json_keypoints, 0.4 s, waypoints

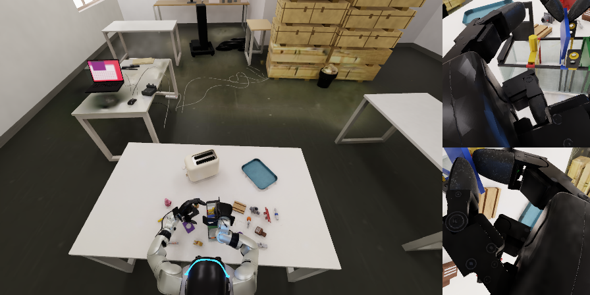R 314 -13 113, 8 24 -97, 98 14 11, 4, tips 7 81 126, 6 92 123, -40 44 61. L 308 75 142, -42 -89 19, -90 39 -18, 88, tips -10 -32 131, -11 -137 134, -41 -42 56. Camera -64 -54 1088, 67 3 -74, 4 -100 0
{"right": {"points": [304.8, -41.7, 228.9, 302.0, -14.6, 111.4, 325.8, -11.3, 114.1], "thumb": [6.7, 81.1, 126.5], "index": [5.6, 92.1, 123.2], "middle": [-40.1, 44.5, 60.9]}, "left": {"points": [358.1, 182.0, 119.6, 259.0, 96.3, 132.2, 356.9, 54.3, 151.6], "thumb": [-10.3, -31.6, 130.6], "index": [-11.3, -136.8, 133.9], "middle": [-40.8, -41.9, 55.8]}}

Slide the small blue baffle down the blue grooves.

{"right": {"points": [304.7, -42.3, 225.8, 301.9, -15.1, 108.5, 321.6, -12.4, 110.4], "thumb": [6.7, 81.0, 126.5], "index": [5.6, 92.4, 123.3]}, "left": {"points": [358.0, 182.2, 119.6, 256.3, 97.6, 131.9, 359.4, 53.4, 152.2], "thumb": [-10.1, -32.2, 130.8], "index": [-11.2, -136.0, 134.0]}}
